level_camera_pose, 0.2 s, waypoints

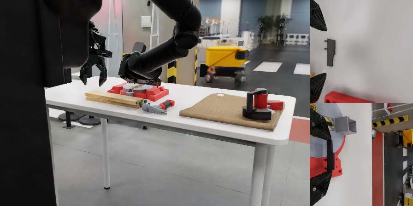R -13 291 1353, 40 46 79, 89 0 -45, 65. L -315 322 1406, -10 96 -24, 92 0 -39, 83. Camera 349, 0 27 96, 100 0 0
R497573588540546579589500455065 L421580601490596476592500461083

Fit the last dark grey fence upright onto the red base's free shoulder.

R497575588540546579589500455055 L421580601489597476592500460083
